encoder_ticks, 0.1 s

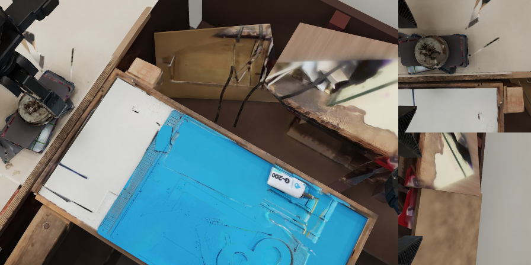R joints 14 -8 0 -126 -6 53 5, 472 -219 107, 80 13 -59, 16 -99 0, 108. L joints -1 103 -31 -114 118 49 22, 239 447 116, 1 -3 -100, -3 -100 3, 108. Camera 141 54 878, 24 14 -96, 51 -86 0
2203,1954,2051,616,1975,2654,2101,108,2042,3220,1690,750,3387,2600,2296,108

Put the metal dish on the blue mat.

2203,1954,2051,616,1975,2654,2101,108,2042,3237,1682,757,3410,2593,2314,108
